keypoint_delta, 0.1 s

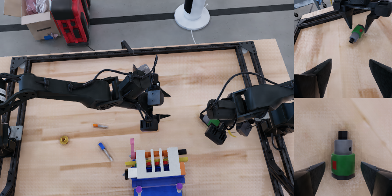R 232 864 324, -22 96 15, 57 0 82, 59. L 57 780 350, 79 60 12, -2 22 -98, 59. Camera 904, -1 90 44, 100 1 0

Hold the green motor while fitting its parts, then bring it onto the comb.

R498514501497499498502499506 L500500500500501496500499504
